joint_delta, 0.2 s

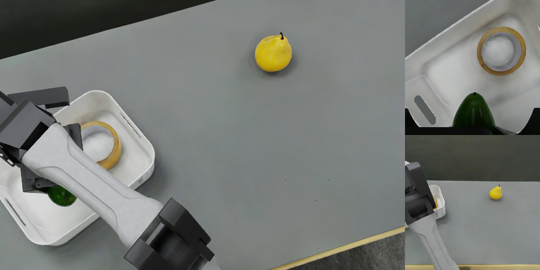R joints 14 128 128 -83 3 42, 409 123 132, 14 -3 -99, -47 -88 -4, 50. Camera 83 68 1040, 26 -21 -94, -62 -78 0

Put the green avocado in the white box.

R499505383594498499459
